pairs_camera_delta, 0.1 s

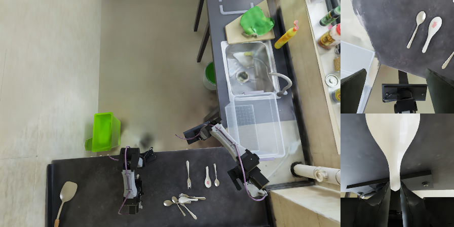R -213 428 1241, -2 2 100, -100 8 -2, 14. L 372 321 1012, 19 57 80, -90 42 -8, 87. Camera 1348, 0 -17 -99

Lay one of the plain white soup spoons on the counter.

R: position x=-4 y=-3 z=+15 rotation rx=+1.7 ry=-0.9 rz=+0.1 grip=-14 | L: position x=+0 y=+0 z=+0 rotation rx=-0.1 ry=+0.1 rz=+0.0
